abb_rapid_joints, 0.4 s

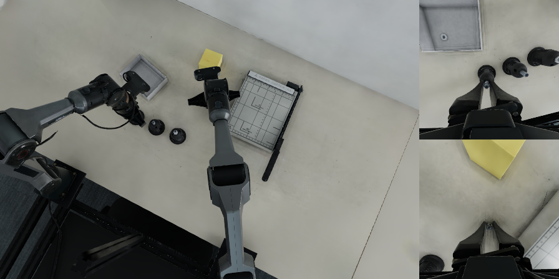R joints 33 141 -117 1 60 -3, 445 -18 13, 13 8 -99, 57 -82 1, 11. L joints -21 99 -56 -1 49 1, 287 193 74, 4 -2 -100, -35 -94 0, 11. Camera 130 -156 1101, 17 8 -98, 43 -90 0
T_ROB_R: MoveAbsJ [32.5,140.7,-116.8,1.5,60.1,-3.4], vmax, fine, tool0;
T_ROB_R: g_MoveTo 11.2;
T_ROB_L: MoveAbsJ [-20.9,98.6,-55.8,-0.6,48.8,1.0], vmax, fine, tool0;
T_ROB_L: g_MoveTo 11.3;

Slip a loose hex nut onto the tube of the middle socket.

T_ROB_R: MoveAbsJ [32.3,138.5,-119.3,1.5,65.1,-3.4], vmax, fine, tool0;
T_ROB_R: g_MoveTo 0.0;
T_ROB_L: MoveAbsJ [-20.9,98.6,-55.9,-0.6,48.9,1.0], vmax, fine, tool0;
T_ROB_L: g_MoveTo 0.0;
